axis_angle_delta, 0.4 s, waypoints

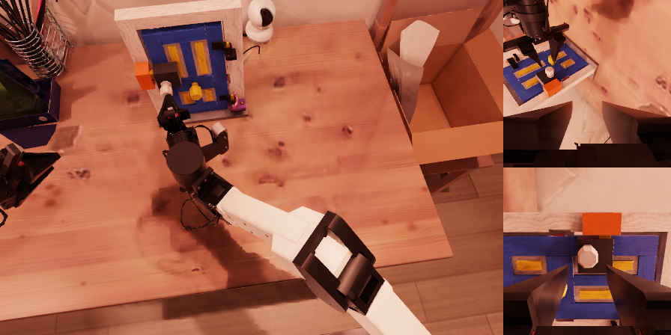R 567 99 183, 99 17 -1, 1 0 100, 41. L 435 302 242, 61 -50 -61, -16 68 -72, 36. Camera 152 -4 752, 40 -7 -91, -16 -99 0

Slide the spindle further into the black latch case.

right position: 3.0 0.5 0.1; rotation: -0.38 -0.92 0.02 0.6; gripper: 4.2
left gripper: 3.6
